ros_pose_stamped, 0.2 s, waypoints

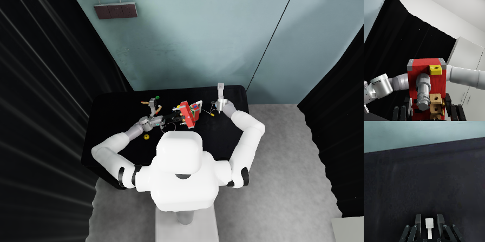R 660 -259 21, 61 -2 -79, -3 -100 0, 29. L 396 -7 288, 2 -91 41, -87 18 45, 60. Camera -193 4 1278, 48 0 -88, 0 -100 0
right_pose: {position: {x: 0.6599, y: -0.2589, z: 0.0206}, orientation: {x: 0.947, y: -0.013, z: 0.321, w: 0.007}}
right_gripper: {position: 0.0286}
left_pose: {position: {x: 0.3956, y: -0.0072, z: 0.2883}, orientation: {x: 0.473, y: -0.266, z: 0.430, w: 0.721}}
left_gripper: {position: 0.0599}

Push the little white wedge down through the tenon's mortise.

right_pose: {position: {x: 0.6600, y: -0.2588, z: 0.0163}, orientation: {x: 0.947, y: -0.009, z: 0.321, w: 0.006}}
right_gripper: {position: 0.0161}
left_pose: {position: {x: 0.3956, y: -0.0071, z: 0.2884}, orientation: {x: 0.474, y: -0.266, z: 0.430, w: 0.721}}
left_gripper: {position: 0.0188}
